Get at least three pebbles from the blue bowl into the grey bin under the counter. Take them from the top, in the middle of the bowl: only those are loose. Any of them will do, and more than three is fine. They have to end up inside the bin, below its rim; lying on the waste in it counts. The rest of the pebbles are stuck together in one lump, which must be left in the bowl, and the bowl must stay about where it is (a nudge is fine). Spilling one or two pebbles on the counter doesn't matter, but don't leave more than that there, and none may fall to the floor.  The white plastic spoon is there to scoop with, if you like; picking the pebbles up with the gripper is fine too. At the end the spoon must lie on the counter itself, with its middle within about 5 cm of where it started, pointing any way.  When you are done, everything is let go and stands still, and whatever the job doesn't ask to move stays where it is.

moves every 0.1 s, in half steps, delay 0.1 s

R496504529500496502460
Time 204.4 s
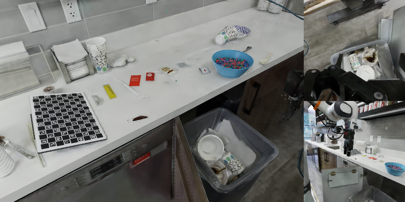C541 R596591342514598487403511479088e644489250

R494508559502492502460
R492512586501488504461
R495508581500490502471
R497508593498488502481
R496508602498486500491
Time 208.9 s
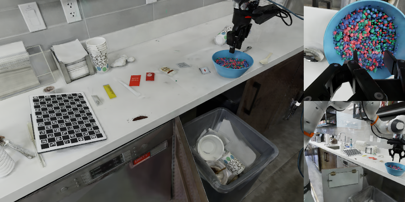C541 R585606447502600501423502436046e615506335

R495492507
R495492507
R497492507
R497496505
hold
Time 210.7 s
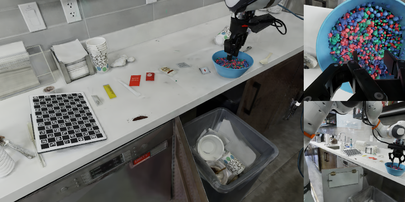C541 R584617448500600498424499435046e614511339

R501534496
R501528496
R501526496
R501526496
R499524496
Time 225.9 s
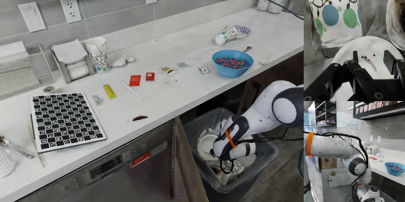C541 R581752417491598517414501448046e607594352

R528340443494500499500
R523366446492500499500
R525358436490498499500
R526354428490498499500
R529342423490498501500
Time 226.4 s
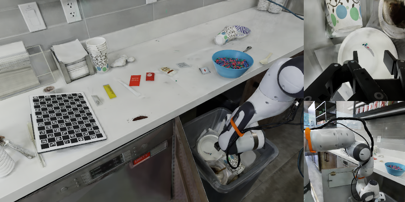C541 R584735415492598519414502449046e606576357

R525372432492498501500
R527364432492498501500
R526356430492498501500
R528342427492496501500
R521372438494496501500
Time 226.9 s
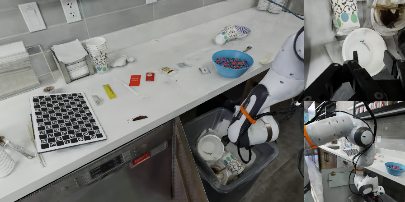C541 R588713407492598518414502449046e608553357

R517406449494496501500
R510442460494498501500
R505470467494498501500
R502482473
R501484478
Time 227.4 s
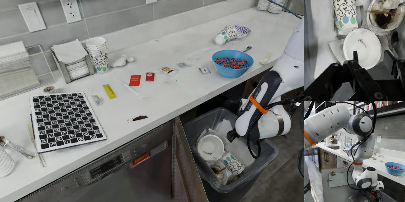C541 R590701403492598516414501449046e611539355

R502484486
R501484492
R502488498
R502494500
hold
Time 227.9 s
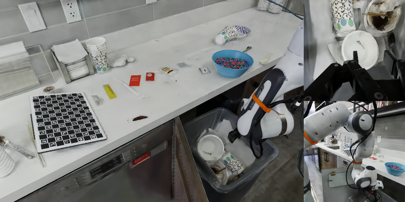C541 R590699401491598515414500449046e612537355

R500504500
R500506500
R500506500
R498506502
R498504502
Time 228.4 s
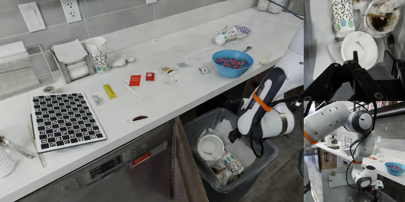C541 R590698400491599514414500448046e612536354

R498504502
R498504502
R498504502
R498504502
R499504504
R499504504
R501504504
R501504504
R500504502
R500504502
R500504502
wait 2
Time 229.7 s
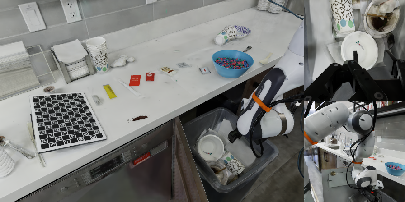C541 R590699400491599514414500448046e612537355

done
